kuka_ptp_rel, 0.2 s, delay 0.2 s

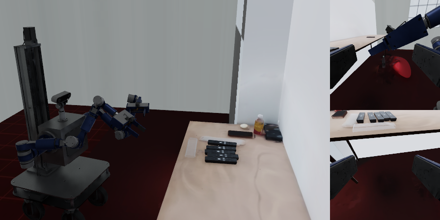R joints 6 106 58 -62 6 101 36, 664 -60 77, 86 -3 -50, -3 -100 1, 86. L joints -150 -103 88 -107 -57 90 15, 571 98 122, 36 -93 0, -93 -36 0, 86. Torso joints 0. Base. Camera 1409 -1641 856, -32 88 -34, 94 35 0

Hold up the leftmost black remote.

SET_base({forward 10.3, left 0.6, turn_left 0.21})
